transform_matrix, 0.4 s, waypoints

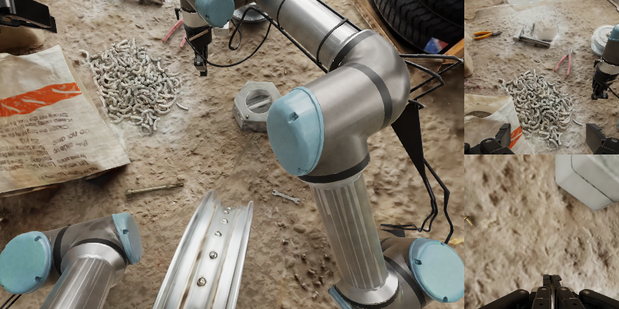R 578 106 63, -27 -1 -96, -96 5 26, 5. L 382 343 450, 51 0 -86, 1 -100 1, 88. Camera 72 3 770, 29 0 -96, 2 -100 0
right matrix: -0.047 -0.963 -0.266 0.578 -0.999 0.051 -0.010 0.106 0.023 0.265 -0.964 0.063; gripper: 0.005
left matrix: 0.860 0.008 0.510 0.382 0.011 -1.000 -0.002 0.343 0.510 0.007 -0.860 0.450; gripper: 0.088

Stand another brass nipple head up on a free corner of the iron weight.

right matrix: 0.101 -0.841 -0.532 0.571 -0.878 -0.327 0.349 0.079 -0.467 0.432 -0.772 0.108; gripper: 0.000
